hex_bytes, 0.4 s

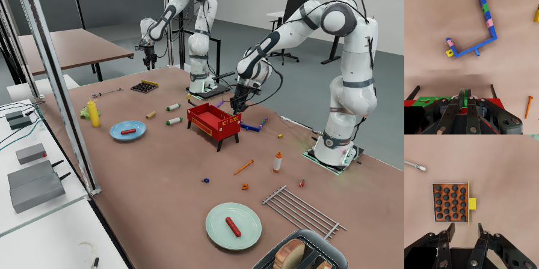R -392 656 1941, 0 100 0, 49 0 87, 51. L 185 693 1255, -21 97 -16, 59 0 -80, 7. Camera 806, 0 55 84, 100 0 0

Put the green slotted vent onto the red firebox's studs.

8008008008008008006827977FF81584A8057F4FFF
